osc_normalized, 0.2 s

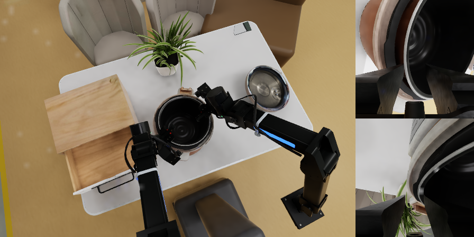R 512 -78 234, 56 12 -82, -26 96 -4, 30. L 437 125 250, 21 -51 -84, 25 -80 55, 30. Camera 271 151 1064, 26 -11 -96, -39 -92 0

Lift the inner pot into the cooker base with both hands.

[0.005, -0.020, -0.004, 0.000, 0.000, -0.010, 0.28, 0.001, -0.001, 0.004, -0.004, 0.002, -0.004, 0.28]
